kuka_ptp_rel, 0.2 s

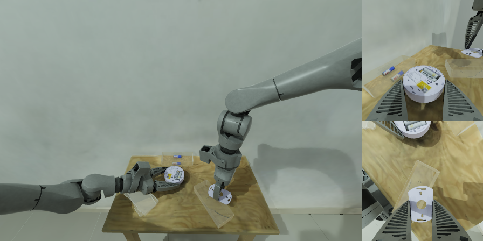R joints 60 -33 -128 -110 124 -57 -23, 396 -122 87, -1 -1 -100, 82 -57 0, 52. L joints -10 68 114 -96 -57 -25 -14, 499 81 46, 45 -79 -43, -87 -49 0, 98. Base. Camera 46 27 658, 84 1 -54, 0 -100 -1

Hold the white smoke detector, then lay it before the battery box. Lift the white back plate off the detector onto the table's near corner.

R: PTP_REL {A1 2.00, A2 -9.94, A3 -2.91, A4 -6.85, A5 -7.36, A6 -1.57, A7 2.54}
R: GRIP(49.0)
L: PTP_REL {A1 0.82, A2 -0.72, A3 0.00, A4 -5.52, A5 -1.20, A6 3.34, A7 12.54}
L: GRIP(94.4)
